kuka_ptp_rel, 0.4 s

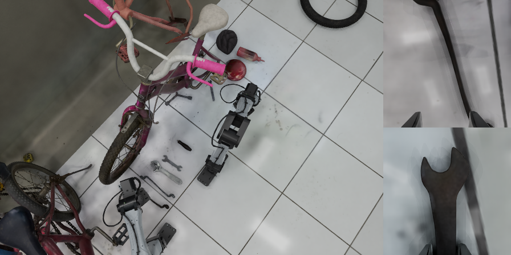R joints -81 109 65 -38 4 23, 44 -586 14, -5 -16 -99, -97 25 1, 17. L joints -34 78 58 -66 -1 -18, 196 103 118, 7 -3 -100, -27 -96 1, 30. Camera 6 -77 1420, 15 -18 -97, -81 -59 -1

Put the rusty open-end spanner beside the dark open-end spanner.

R: PTP_REL {A1 0.10, A2 -2.48, A3 2.69, A4 -5.08, A5 0.01, A6 0.20}
R: GRIP(0.0)
